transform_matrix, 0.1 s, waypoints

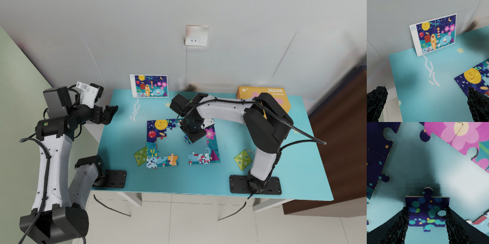R 191 -51 29, 2 4 -100, -79 -61 -4, 44. L 231 282 198, 76 -33 -57, -39 -92 1, 94. Camera -195 -25 826, 50 1 -87, 4 -100 1
right matrix: 0.615 -0.788 0.022 0.191 -0.788 -0.615 0.036 -0.051 -0.015 -0.040 -0.999 0.029; gripper: 0.044
left matrix: 0.525 -0.392 0.756 0.231 -0.215 -0.920 -0.328 0.282 0.824 0.009 -0.567 0.198; gripper: 0.094

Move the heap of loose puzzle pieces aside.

right matrix: 0.622 -0.783 -0.011 0.187 -0.783 -0.622 -0.010 -0.057 0.001 0.015 -1.000 0.017; gripper: 0.032
left matrix: 0.520 -0.390 0.760 0.231 -0.216 -0.921 -0.325 0.282 0.826 0.005 -0.563 0.197
